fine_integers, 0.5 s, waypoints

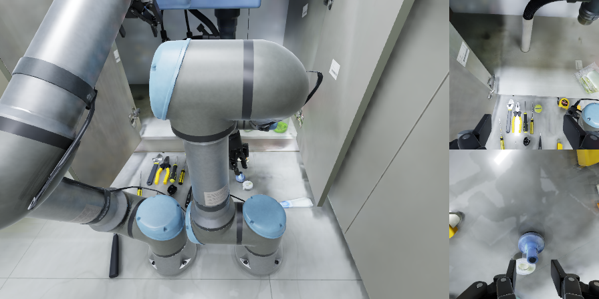R 314 -97 64, -23 -27 -94, 76 -65 0, 46. L 369 208 568, 48 2 -88, 2 -100 -1, 88. Camera -344 -41 739, 76 1 -65, 0 -100 -2
31415,-9684,6384,26798,12342,-4834,4613,36946,20757,56841,-30327,-339,-7670,8758

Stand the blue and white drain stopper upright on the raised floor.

31282,-9602,3760,26800,12348,-4860,4622,36945,20757,56842,-30326,-339,-7671,8760
